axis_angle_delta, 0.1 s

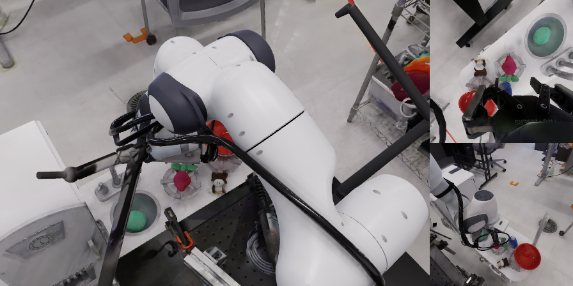R 574 4 154, 0 0 -100, 56 83 0, 78. Camera -93 290 1304, 48 -30 -82, -52 -85 0

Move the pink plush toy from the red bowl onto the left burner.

done
